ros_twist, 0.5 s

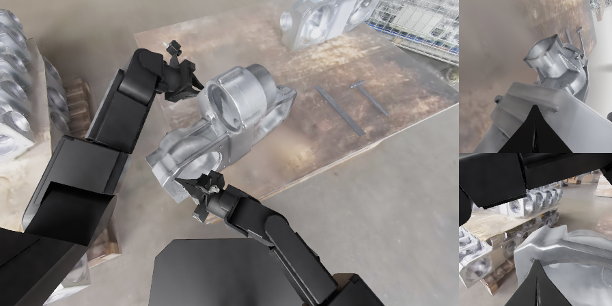R 385 138 152, 48 88 -5, 88 -48 0, 0. L 638 91 181, 27 -69 -67, -16 -72 68, 0. Base. Camera 219 23 595, 48 0 -88, -1 -100 0

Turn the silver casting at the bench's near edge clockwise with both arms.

right_twist: {linear: {x: -0.008, y: -0.009, z: -0.010}, angular: {x: -0.04, y: 0.03, z: -0.03}}
right_gripper: {position: 0.000}
left_twist: {linear: {x: -0.010, y: 0.007, z: 0.007}, angular: {x: -0.01, y: -0.01, z: 0.01}}
left_gripper: {position: 0.000}
cmd_vel: {linear: {x: 0.000, y: 0.000}, angular: {z: 0.000}}
